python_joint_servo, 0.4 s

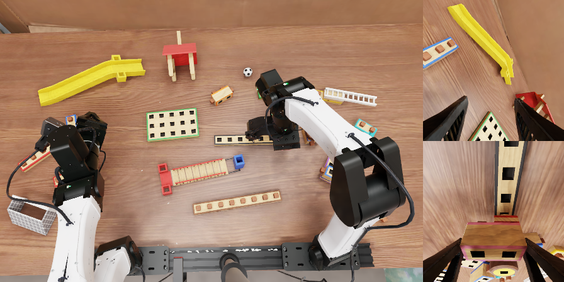R joints 20 108 79 -67 13 -69, 321 -180 77, 1 -25 -97, 100 1 1, 63. L joints 16 62 30 1 0 -53, 334 345 168, 83 23 -51, 55 -46 69, 54. Camera 27 32 872, 34 0 -94, -2 -100 -1
right.servo_j([0.341, 1.886, 1.372, -1.174, 0.228, -1.210])
right.gripper.move(0.063)
left.servo_j([0.277, 1.078, 0.530, 0.018, -0.001, -0.926])
left.gripper.move(0.054)

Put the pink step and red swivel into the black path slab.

right.servo_j([0.341, 1.878, 1.360, -1.156, 0.235, -1.209])
right.gripper.move(0.023)
